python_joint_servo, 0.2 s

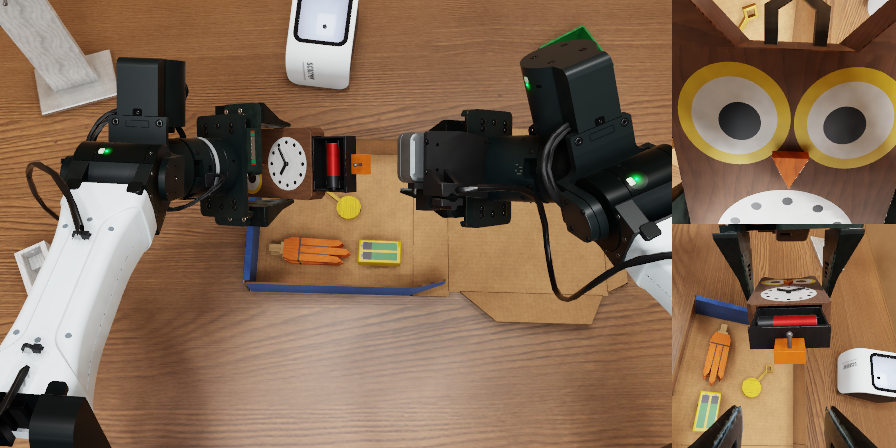R joints 23 82 69 -34 -36 -63, 314 -14 251, 28 75 -60, 92 -2 40, 39. L joints -5 89 65 -38 35 -95, 357 124 174, 33 -61 -72, 91 2 41, 77. Camera 35 39 905, 32 3 -95, -1 -100 -4
right.servo_j([0.395, 1.430, 1.209, -0.600, -0.632, -1.099])
right.gripper.move(0.039)
left.servo_j([-0.090, 1.558, 1.140, -0.660, 0.612, -1.658])
left.gripper.move(0.077)

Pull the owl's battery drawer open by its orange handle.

right.servo_j([0.373, 1.394, 1.244, -0.639, -0.668, -1.143])
right.gripper.move(0.040)
left.servo_j([-0.090, 1.553, 1.142, -0.668, 0.603, -1.657])
left.gripper.move(0.056)
